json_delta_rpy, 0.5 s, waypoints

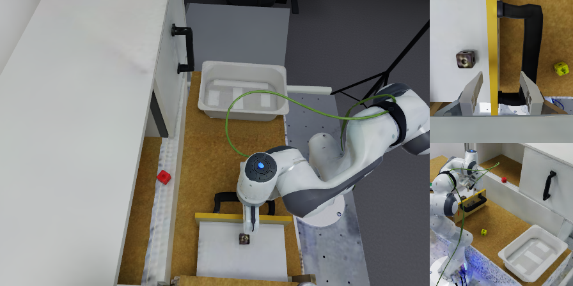R 337 197 238, -1 2 -100, 0 -100 -2, 57. Camera 452 422 1139, 0 -45 -89, -100 -3 2

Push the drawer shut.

{"arm": {"position": {"x": -8.4, "y": -101.6, "z": -10.2}, "rotation": {"roll": -1.3, "pitch": -0.8, "yaw": 0.0}, "grip": 1.00}}
